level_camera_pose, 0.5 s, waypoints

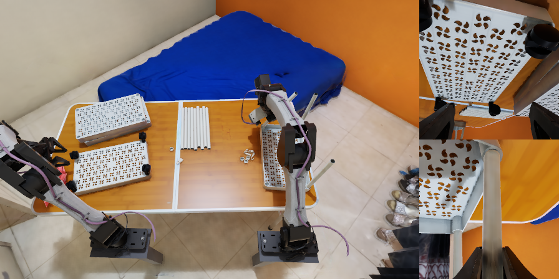R 280 819 649, 41 86 30, -34 -16 93, 15. L -582 797 428, 43 87 24, -47 -1 88, 61. Camera 947, -1 85 53, 100 1 0
R570705412541586530466484593015 L354699357543587524453499588061

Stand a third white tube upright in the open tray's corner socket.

R562705412568568528463498593000 L355699357543587524452499588061
